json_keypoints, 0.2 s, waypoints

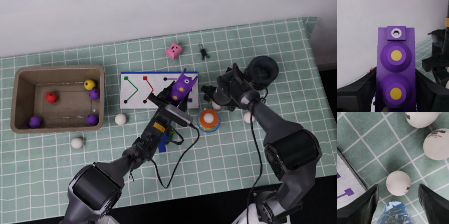R 352 -201 46, -1 0 -100, -54 -84 1, 56. L 389 -66 142, 79 -61 -9, -61 -76 -21, 49. Camera 123 6 1002, 22 -3 -97, -14 -99 0
{"right": {"points": [353.3, -201.0, 165.6, 372.5, -169.3, 45.3, 331.2, -232.8, 45.8]}, "left": {"points": [294.3, 6.9, 152.4, 367.9, -92.4, 134.4, 410.0, -39.9, 148.9]}}

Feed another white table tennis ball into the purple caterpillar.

{"right": {"points": [354.1, -200.8, 159.0, 374.5, -168.6, 38.9, 332.8, -232.6, 39.0]}, "left": {"points": [294.6, 6.7, 152.3, 371.4, -88.6, 135.6, 407.1, -44.2, 147.8]}}
